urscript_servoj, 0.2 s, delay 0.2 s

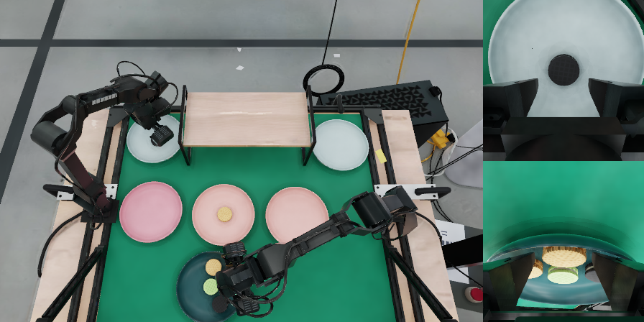R joints 25 134 103 -32 4 10, -222 44 26, -11 45 -89, -97 -25 0, 64. L joints 59 99 65 -57 1 15, 249 312 60, -2 0 -100, 72 70 -2, 58. Camera -281 8 1018, 41 0 -91, 0 -100 0
servoj([0.4382, 2.3455, 1.8032, -0.5557, 0.0776, 0.1678]) # right
rq_move(50) # right
servoj([1.0376, 1.7290, 1.1290, -0.9885, 0.0095, 0.2598]) # left
rq_move(71) # left

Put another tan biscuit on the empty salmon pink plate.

servoj([0.4349, 2.3521, 1.8071, -0.5596, 0.0711, 0.1642]) # right
rq_move(154) # right
rq_move(67) # left
